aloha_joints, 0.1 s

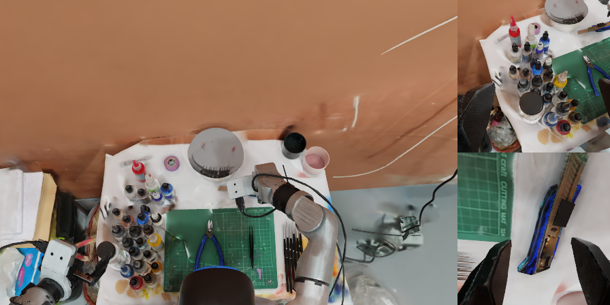R joints -93 -33 107 26 37 28 48, 343 -101 60, 8 1 -100, 99 15 8, 47. L joints 48 64 104 -35 -70 76 -55, 160 276 278, 73 -34 -59, -40 -92 3, 82. Camera 14 -6 1121, 39 -1 -92, -2 -100 0
[0.845, 1.114, 1.811, -0.612, -1.227, 1.329, -0.963, 1.00, -1.620, -0.570, 1.872, 0.462, 0.654, 0.488, 0.845, 0.57]

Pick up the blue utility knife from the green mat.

[0.845, 1.114, 1.811, -0.612, -1.227, 1.329, -0.963, 1.00, -1.610, -0.583, 1.864, 0.510, 0.671, 0.488, 0.859, 0.58]
